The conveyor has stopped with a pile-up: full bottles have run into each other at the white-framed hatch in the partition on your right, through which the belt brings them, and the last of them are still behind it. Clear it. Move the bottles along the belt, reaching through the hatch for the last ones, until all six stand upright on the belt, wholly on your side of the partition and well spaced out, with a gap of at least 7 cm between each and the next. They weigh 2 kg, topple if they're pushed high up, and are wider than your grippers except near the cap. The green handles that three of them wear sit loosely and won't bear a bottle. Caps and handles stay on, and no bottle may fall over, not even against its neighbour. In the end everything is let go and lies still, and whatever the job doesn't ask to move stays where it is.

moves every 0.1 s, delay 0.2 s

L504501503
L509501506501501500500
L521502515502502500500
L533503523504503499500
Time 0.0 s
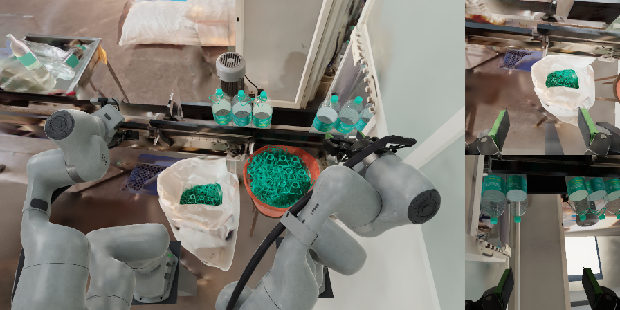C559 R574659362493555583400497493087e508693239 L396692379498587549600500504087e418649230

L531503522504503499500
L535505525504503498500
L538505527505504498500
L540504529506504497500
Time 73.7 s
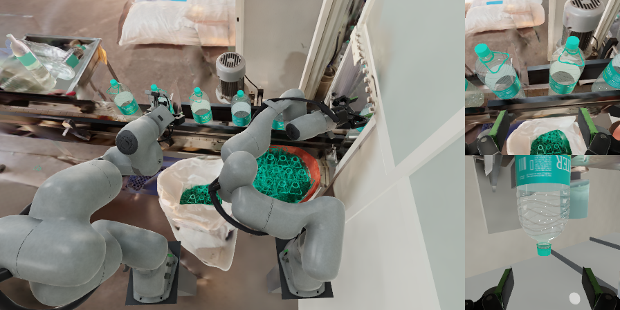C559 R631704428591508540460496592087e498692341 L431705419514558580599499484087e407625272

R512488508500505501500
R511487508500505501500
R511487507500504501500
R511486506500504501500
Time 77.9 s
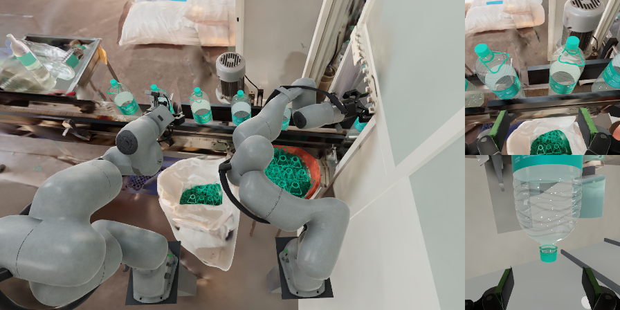C559 R639701431594508533468495595087e507685351 L431705419514558580599499484087e407625272

R542502514500501500476
R537500515500501498483
R528499516
R520498515499501497500
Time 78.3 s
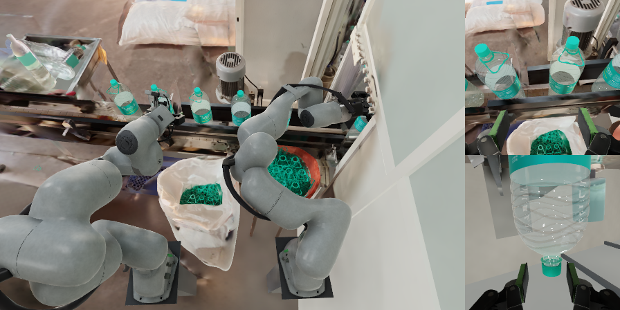C559 R648703433594512533468494594047e511685355 L431705419514558580599499484087e407625272

R511498513499500497500
R506498511
R504499509499500498460
R503499508499500498460
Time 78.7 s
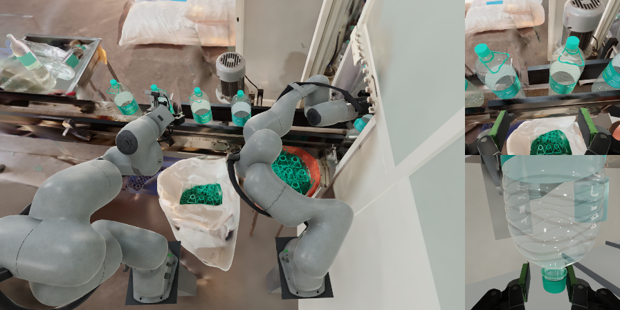C559 R652703434594511532468494595047e514686358 L431705419514558580599499484087e407625272

R503499508499501498460
R503499506499501498468
R504499504499501498472e505506506
R505499502500502498472
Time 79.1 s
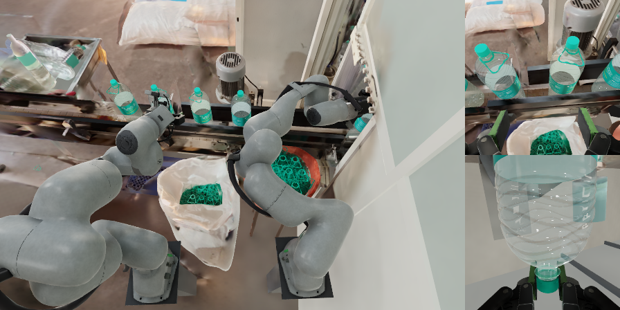C559 R651703436594511533467494594028e514687359 L431705419514558580599499484087e407625272

R502489500500502498472
R499478499
R497479498
R496479497
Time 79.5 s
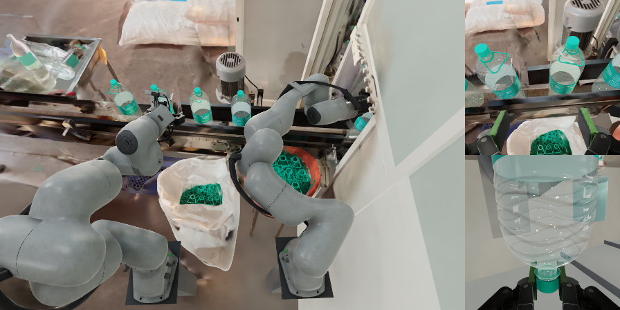C559 R653702437594510533468496595028e515687360 L431705419514558580599499484087e407625272

R496479496
R496479496
R497479497
R497479497
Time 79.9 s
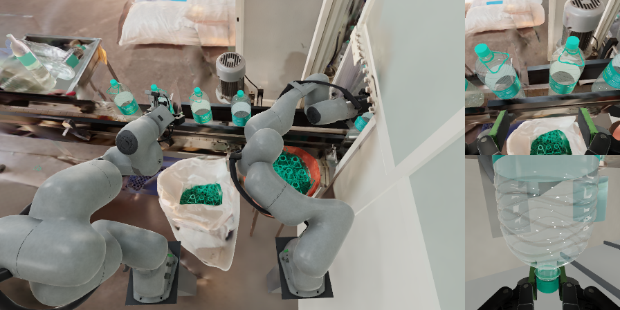C559 R652702437594510532468496595028e515687360 L431705419514558580599499484087e407625272

R498479497
R498480496
R498482498
R498488500
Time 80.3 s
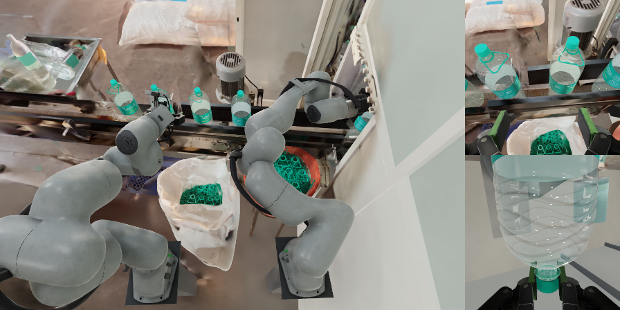C559 R652700436594511531469496595028e516684359 L431705419514558580599499484087e407625272

R498494502
R498500502
R498503502
R499503502
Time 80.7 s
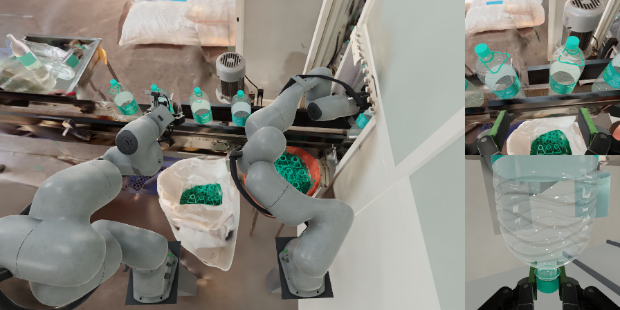C559 R652697436594510531469495595028e516682358 L431705419514558580599499484087e407625272

R500503501
R501502500
hold
R502500500
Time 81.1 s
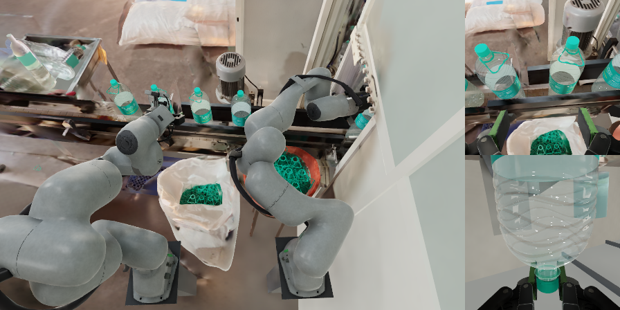C559 R651697436594510532468495595028e515682358 L431705419514558580599499484087e407625272

R502499500
R502499500
R502499500
R502499500
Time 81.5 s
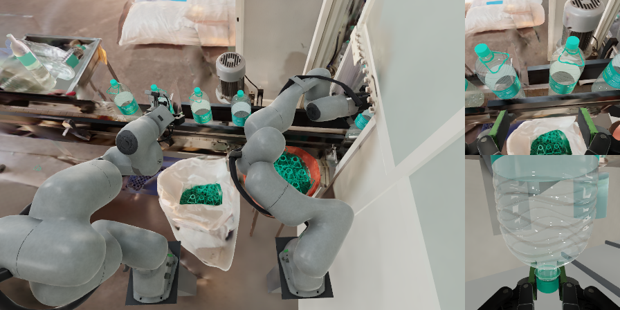C559 R651698436594510532468496595028e515683358 L431705419514558580599499484087e407625272

R502498499
R499499499500499500490
R495500498
R484501499500495500490
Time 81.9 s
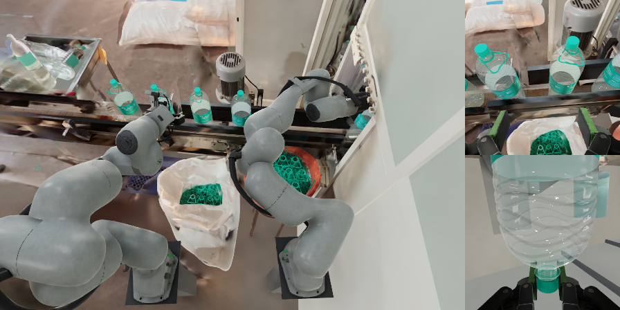C559 R651698436594509532469495595028e515684358 L431705419514558580599499484087e407625272

R473502499500492499490
R459502502499486499490
R448502503499483498490
R453501501500485499490
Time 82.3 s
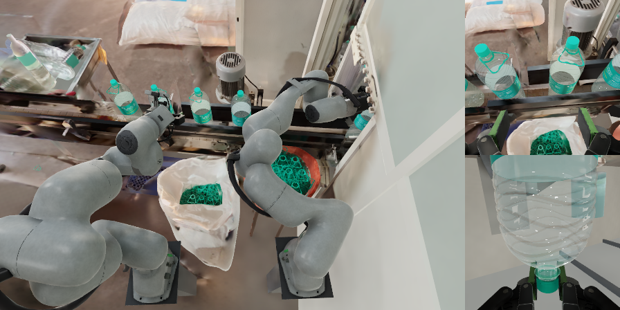C559 R647698437593509536464496593028e511686355 L431705419514558580599499484087e407625272

R453501499500485499490
R455501499501485499490
R465501496500488499490
R465500495501488499490
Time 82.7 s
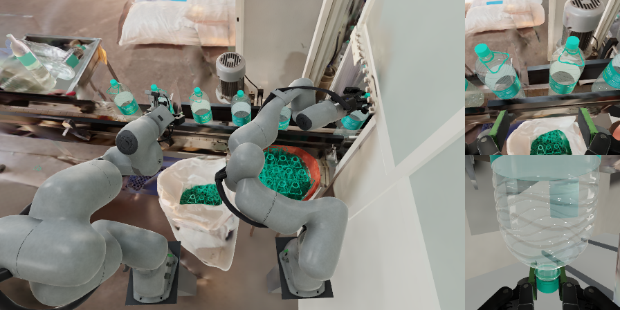C559 R632699440586509551449497586028e500692345 L431705419514558580599499484087e407625272

R463500496501487498490
R468500495501488499490
R464497496501487498490
R460494498501486498490
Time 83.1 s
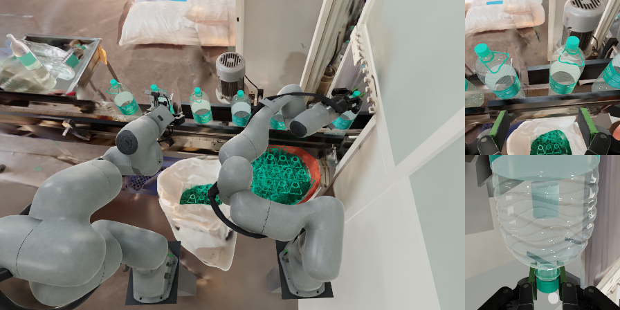C559 R621699442579509561439498579028e493697336 L431705419514558580599499484087e407625272

R467493497501488499490
R470495498501489499490
R472497502501489499490
R481501503501491499490
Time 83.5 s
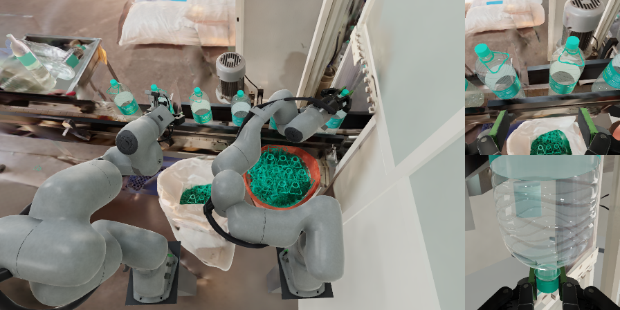C559 R608697444571508570429499571028e489701327 L431705419514558580599499484087e407625272

R487503504501493499490
R496509503501496498490
R501514502501497498490
R504519500
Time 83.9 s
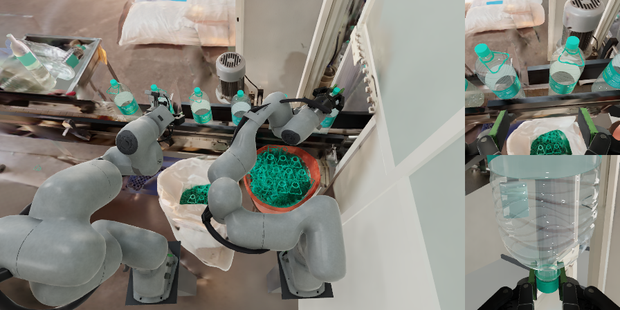C559 R602697446565508575425499566028e487703323 L431705419514558580599499484087e407625272

R504523500
R502523496
R500519493
R498515491
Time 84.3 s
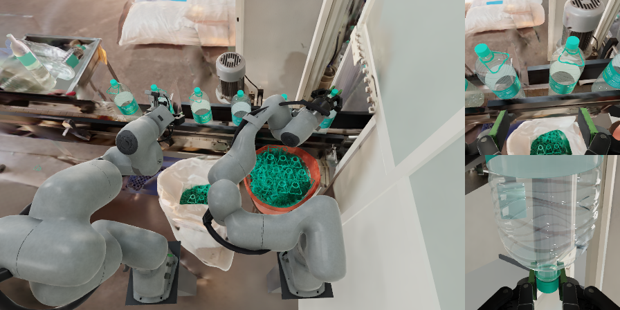C559 R601702446565508576424499565028e487707322 L431705419514558580599499484087e407625272

R499510490
R499510488
R500511485
R500513483
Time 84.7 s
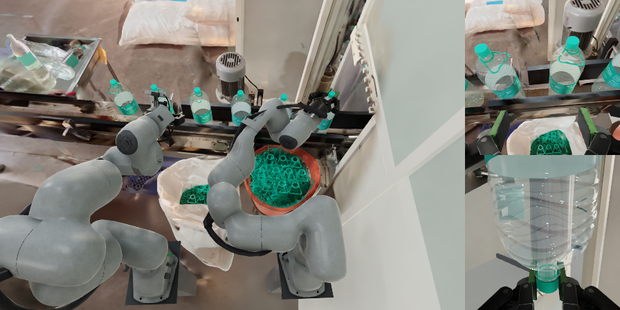C559 R599704447564507577423501564028e487710321 L431705419514558580599499484087e407625272

R500514482
R501515483
R503514485
R504514486
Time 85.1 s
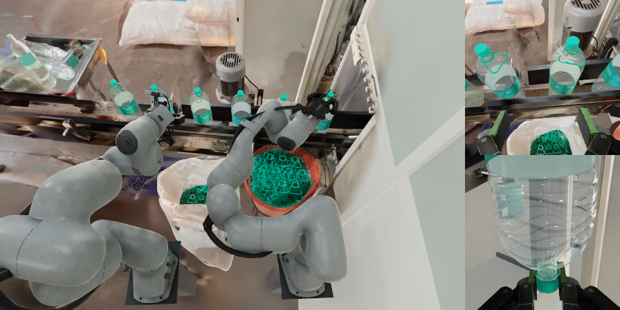C559 R598704445564506577423501564028e487710320 L431705419514558580599499484087e407625272

R506514487
R506514488
R506514488
R506514488
R505514489
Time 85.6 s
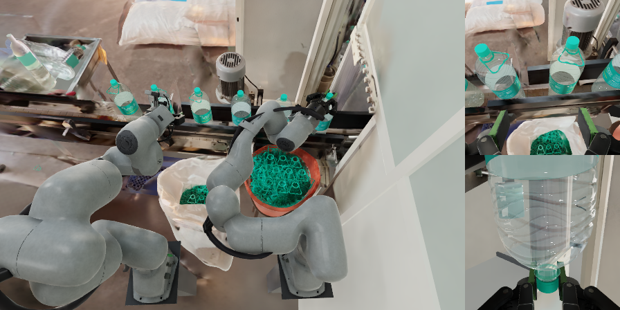C559 R597704445564506576423500564028e486711319 L431705419514558580599499484087e407625272

R503513493
R502513497
R502513500497500501490
R503512501497500501490
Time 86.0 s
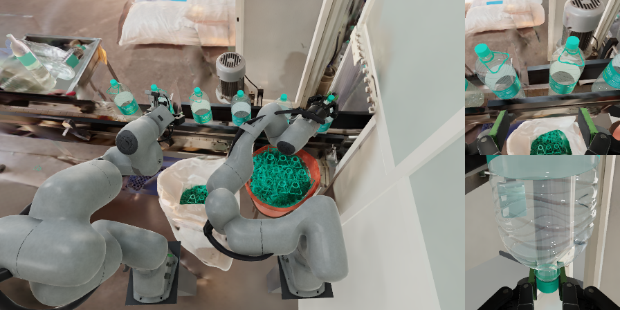C559 R598704442565504576424498565028e486713317 L431705419514558580599499484087e407625272

R503512502497500502490e500500502
R502512502497500502490
R502512502497500502490
R502512502497500502490
R502512502498500502490
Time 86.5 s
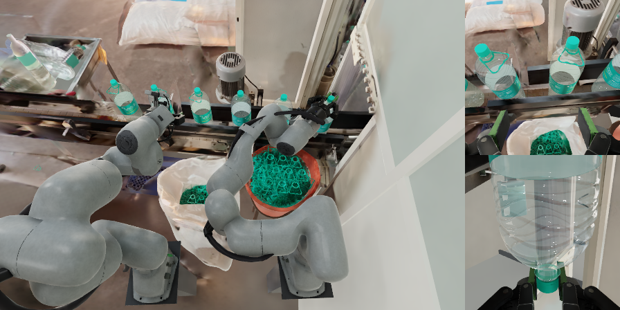C559 R598704441565504576424499565028e486713317 L431705419514558580599499484087e407625272

R502512502498499502490
R502512502498499502490
R502512502
R502512502
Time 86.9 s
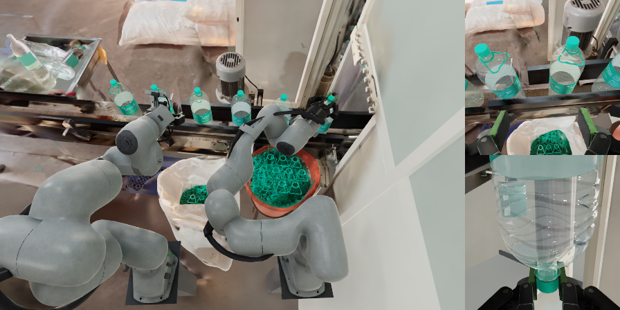C559 R598704441565504576424499565028e486713317 L431705419514558580599499484087e407625272

R502512502
R501509502498500502540
R500506501499500501540
R499503500500500501540
R499498499501500500540
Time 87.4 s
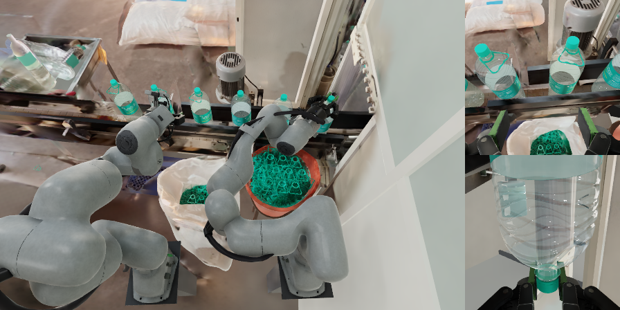C559 R598705442565505576424500565035e486714317 L431705419514558580599499484087e407625272

R496493496501500500540
R493491493501500500528
R484489483501500500516
R475488474
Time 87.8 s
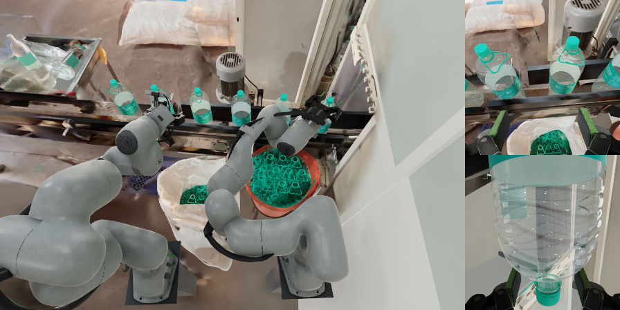C559 R599706441565505576424500565083e486714315 L431705419514558580599499484087e407625272

R467485465
R462486460
R468490465
R473492467500501504500
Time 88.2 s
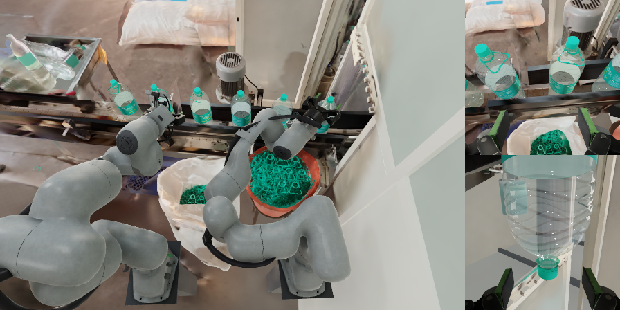C559 R592702435565502576424502565087e485713308 L431705419514558580599499484087e407625272

R480494471499501505500
R485494475499502504500
R487495479498502504500
R489496482498502504500
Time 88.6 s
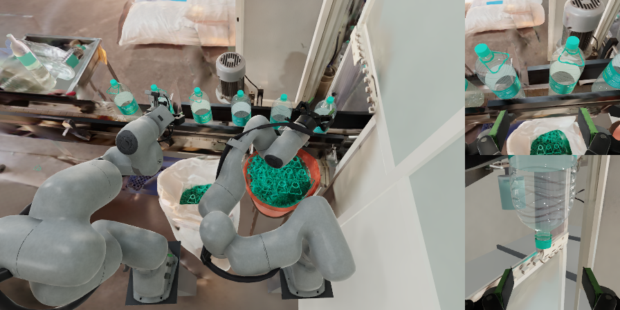C559 R584699427564501577423501564087e483709296 L431705419514558580599499484087e407625272

R490496484498502504500
R492496486498501503500
R493496487498501503500e502470484
R493497487498501502500
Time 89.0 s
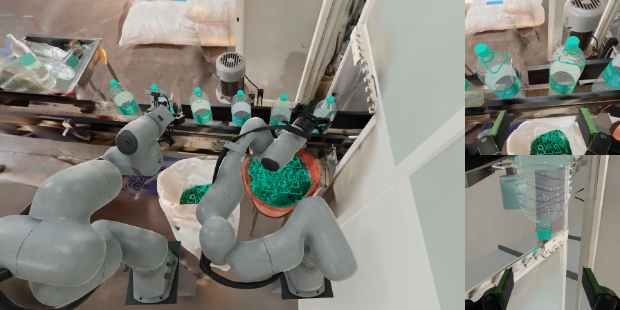C559 R581698423564501577423499564087e483705291 L431705419514558580599499484087e407625272

R493497487498502502500
R492497488498502503500
R494498491498501503500
R496499493498501504500
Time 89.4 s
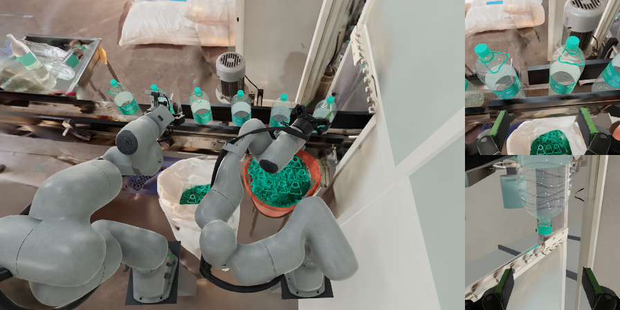C559 R580697421564501577423501564087e484703288 L431705419514558580599499484087e407625272

R498500494498501503500
R499500495498501503500
R499500495498501503500
R498500496498501503500
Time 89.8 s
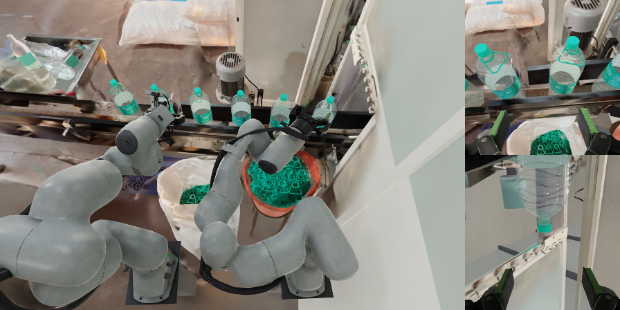C559 R579697420564502577423500564087e484701287 L431705419514558580599499484087e407625272

R498501496498501503500
R498502497498501502500
R499503498
R499502500
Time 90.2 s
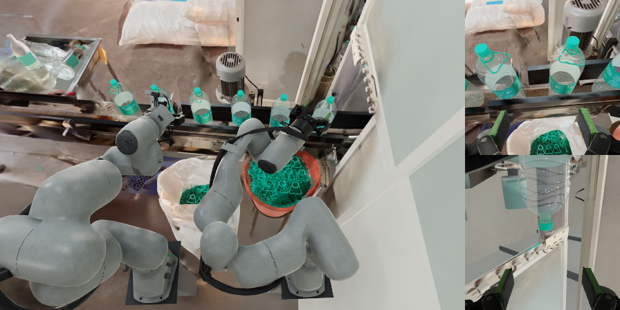C559 R579696419565503576424499565087e484698286 L431705419514558580599499484087e407625272

hold
hold
R500498502
R499498502
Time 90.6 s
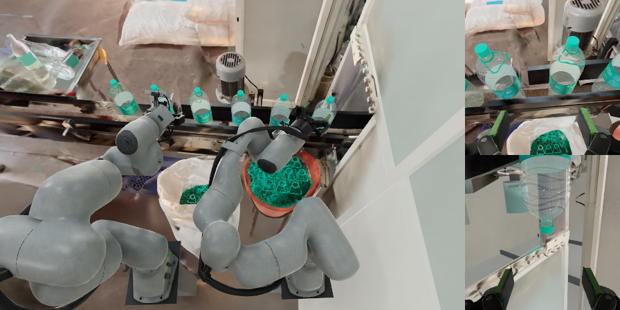C559 R579697418565506576424499565087e485694285 L431705419514558580599499484087e407625272

R499498502
R499498502
R499498502
R499498502
R500498502
R500498501
R501498501
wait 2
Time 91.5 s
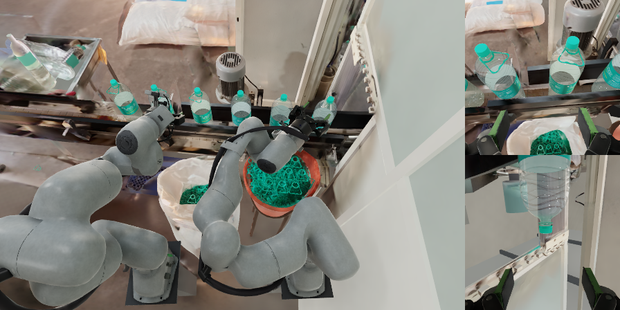C559 R578697419565505576424500565087e485695286 L431705419514558580599499484087e407625272

hold
hold
hold
hold
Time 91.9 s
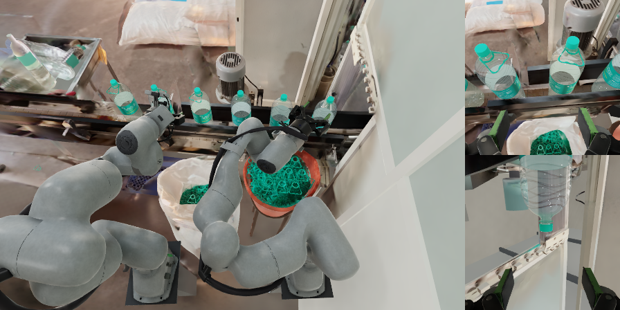C559 R579696419565504576424501565087e484696286 L431705419514558580599499484087e407625272

hold
hold
hold
hold
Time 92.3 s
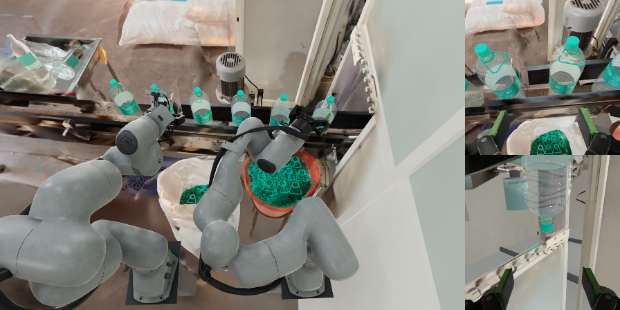C559 R579696419565504576424500565087e484696286 L431705419514558580599499484087e407625272

hold
hold
hold
hold
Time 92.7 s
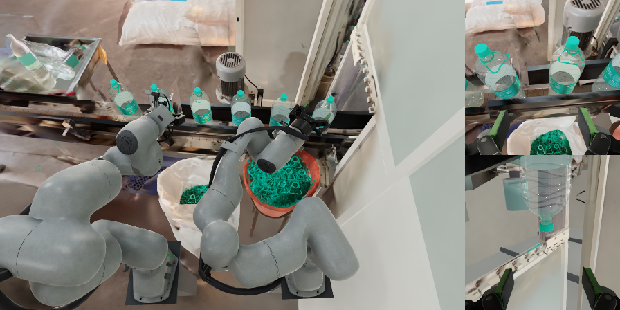C559 R579696419565504576424500565087e484696286 L431705419514558580599499484087e407625272

hold
hold
hold
hold
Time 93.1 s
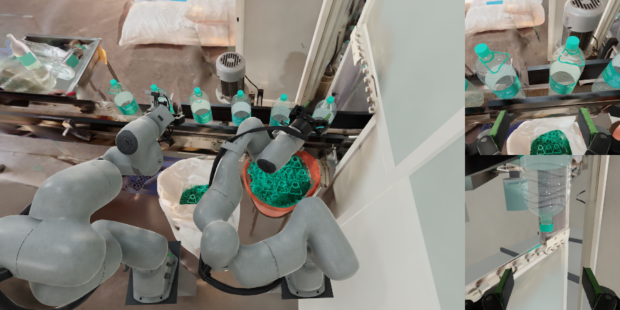C559 R579696419565504576424499565087e484696286 L431705419514558580599499484087e407625272

hold
